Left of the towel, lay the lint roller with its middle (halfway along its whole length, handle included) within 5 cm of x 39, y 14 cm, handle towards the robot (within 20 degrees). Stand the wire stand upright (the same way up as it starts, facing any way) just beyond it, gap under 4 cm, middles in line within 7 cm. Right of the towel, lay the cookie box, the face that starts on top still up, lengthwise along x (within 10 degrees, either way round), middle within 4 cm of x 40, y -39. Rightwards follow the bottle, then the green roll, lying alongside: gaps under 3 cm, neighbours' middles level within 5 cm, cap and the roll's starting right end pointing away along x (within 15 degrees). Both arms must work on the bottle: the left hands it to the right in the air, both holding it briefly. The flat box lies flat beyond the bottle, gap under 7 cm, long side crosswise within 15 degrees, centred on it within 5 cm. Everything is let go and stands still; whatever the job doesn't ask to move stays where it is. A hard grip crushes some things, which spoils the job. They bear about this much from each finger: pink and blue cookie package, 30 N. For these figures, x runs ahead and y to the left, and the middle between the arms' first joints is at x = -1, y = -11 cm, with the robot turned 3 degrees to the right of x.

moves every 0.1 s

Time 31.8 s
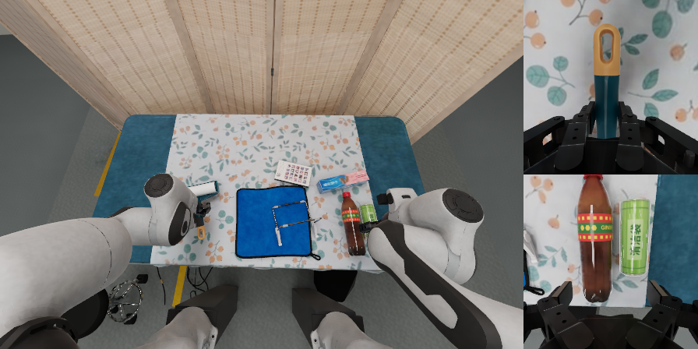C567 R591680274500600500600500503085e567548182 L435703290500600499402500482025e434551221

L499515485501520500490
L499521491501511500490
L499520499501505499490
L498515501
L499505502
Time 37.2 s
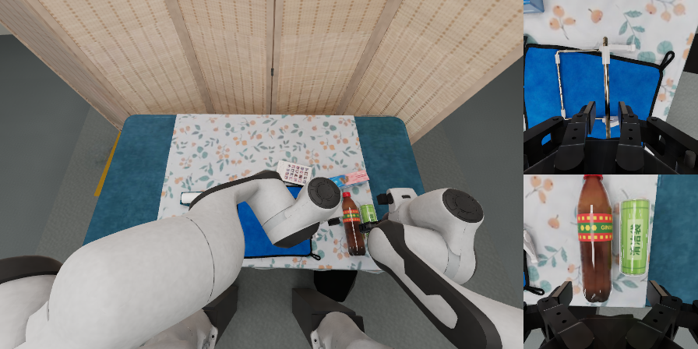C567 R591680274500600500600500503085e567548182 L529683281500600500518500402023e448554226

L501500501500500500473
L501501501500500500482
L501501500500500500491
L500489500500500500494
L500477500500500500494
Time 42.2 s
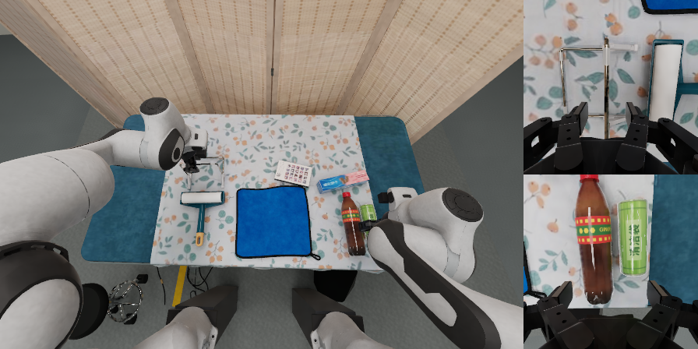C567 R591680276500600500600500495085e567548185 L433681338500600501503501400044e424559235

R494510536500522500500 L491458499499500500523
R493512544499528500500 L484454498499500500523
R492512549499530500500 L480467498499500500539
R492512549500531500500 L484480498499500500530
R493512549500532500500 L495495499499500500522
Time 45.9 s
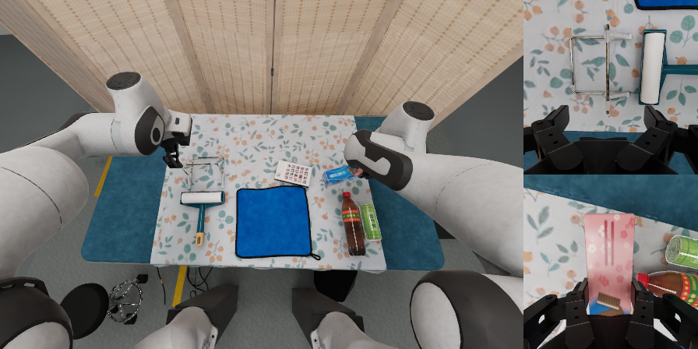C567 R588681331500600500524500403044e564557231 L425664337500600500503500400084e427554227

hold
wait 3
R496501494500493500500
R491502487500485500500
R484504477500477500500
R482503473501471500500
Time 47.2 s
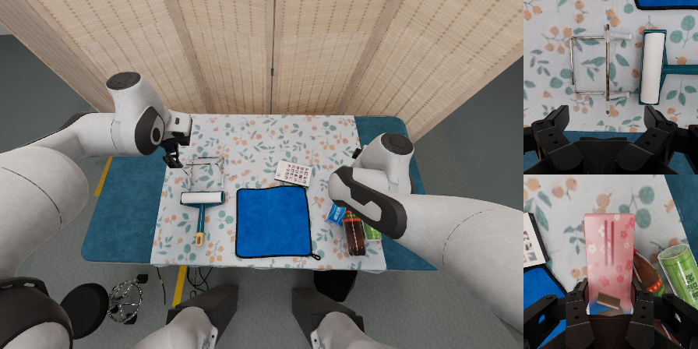C567 R572685309500600499592499461044e563551217 L425664337500600500503500400084e427554227

R481504470501468501500
R482514473500470500500
R484523477501473500500
R491528487501485500500
R498525496501497501500
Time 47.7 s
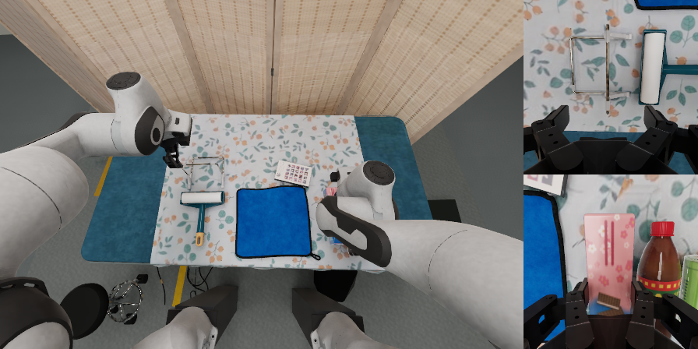C567 R565695297500600500600500503044e562550214 L425664337500600500503500400084e427554227

R501512503
R500503502
R499497500
hold
hold
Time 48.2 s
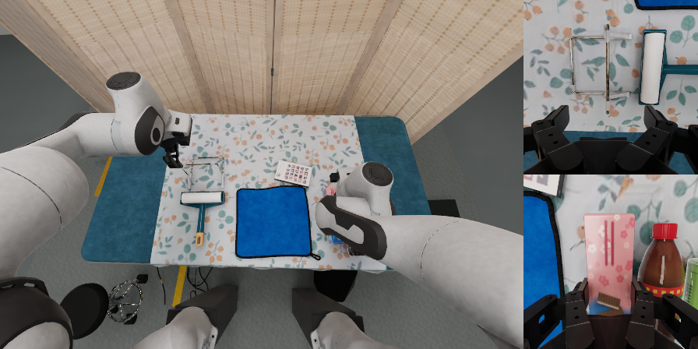C567 R565697297500600500600500503044e561551218 L425664337500600500503500400084e427554227

hold
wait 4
R500512500
R500524500
R500527501
R500519502
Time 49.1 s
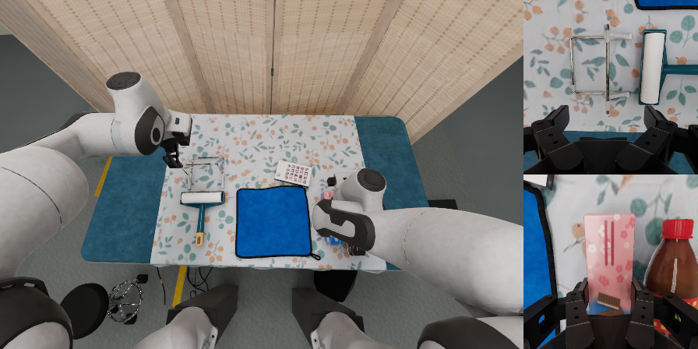C567 R565705297500600500600500503044e561554225 L425664337500600500503500400084e427554227

R500505503
hold
R500500501500500500511
R500501501500500500511
R500501501500500500508
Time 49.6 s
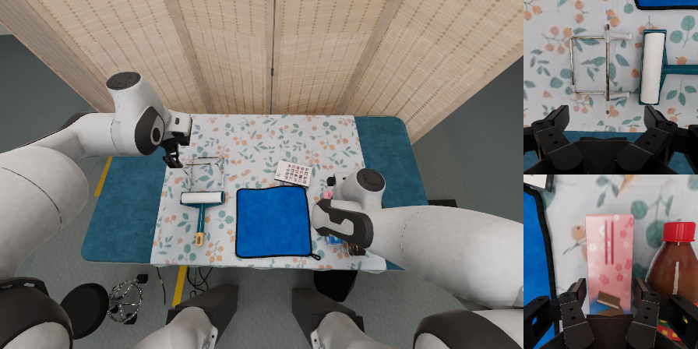C567 R565706297500600500600500503055e561554225 L425664337500600500503500400084e427554227

hold
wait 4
R500487500500499500500
R499473501
R485466515499487499500
R472471528499475499500
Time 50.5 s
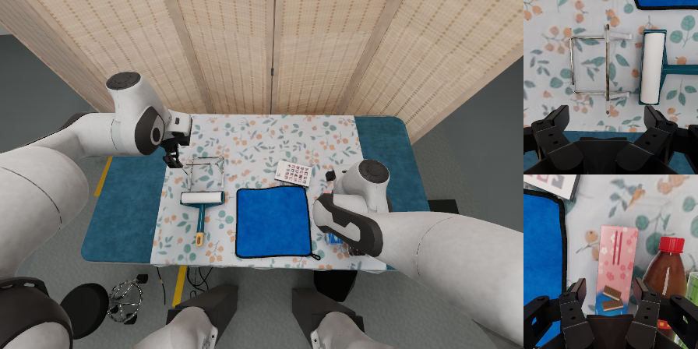C567 R561695302500600501598500518055e560552220 L425664337500600500503500400084e427554227

R460490540499471500500
R461501542499469500500
R463506542499468500500
R462503543499468500500
R462501543500468500505
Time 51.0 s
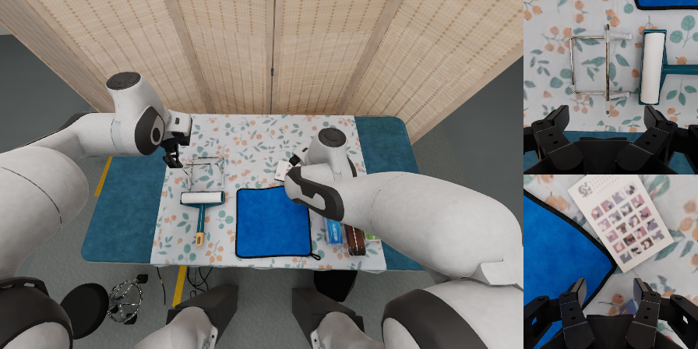C567 R539695324499600500570500571056e556559234 L425664337500600500503500400084e427554227

R463502543500468499505
R466503540499470499505
R468502538499472499500
R478500528500480499500
R485500518500487499500
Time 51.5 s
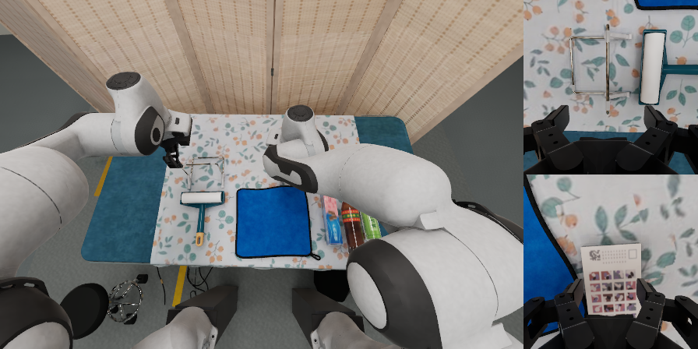C567 R522696342499600500528500596062e552569247 L425664337500600500503500400084e427554227

R495500507499493499500
R500499503
R503499500
hold
hold
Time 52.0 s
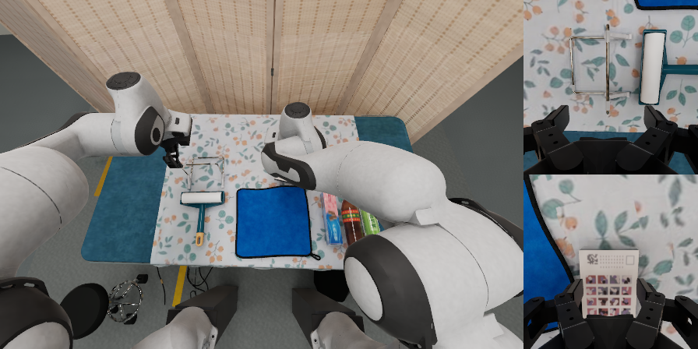C567 R521696343500600499524501597062e552571249 L425664337500600500503500400084e427554227

hold
hold
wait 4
R488505503
R476510506
R465517509
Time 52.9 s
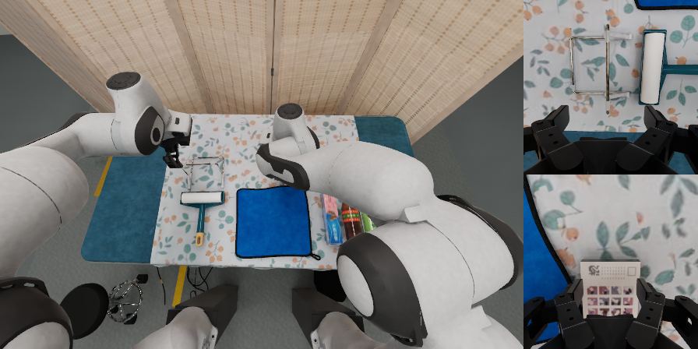C567 R514699344500600500524500597062e550573251 L425664337500600500503500400084e427554227

R465521511
R481522508
R495523504
R503520502
R501517502
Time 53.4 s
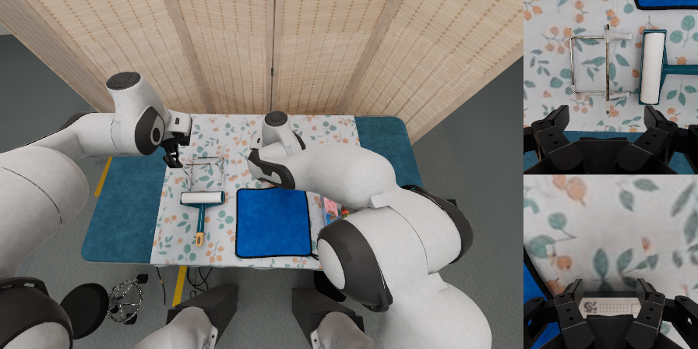C567 R508710346500600499525501597062e546581256 L425664337500600500503500400084e427554227

R502512500
R506508500
R516504496501498500500
R523501491501495501500
R530499487500494501500
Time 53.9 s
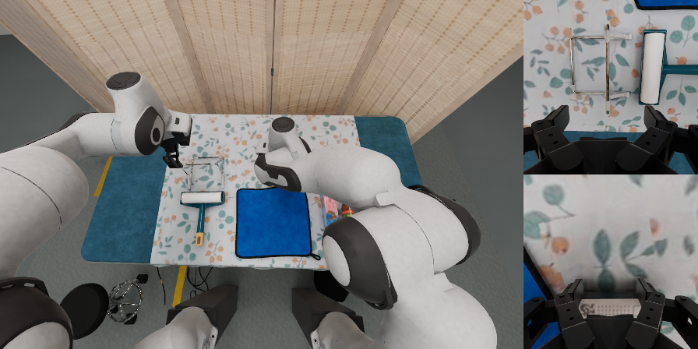C567 R515713344501600500520500598062e549580256 L425664337500600500503500400084e427554227

R532498487500493501500
R531498489500492500500
R530499490500493501500
R531499492500494501500
R532499493501494501500
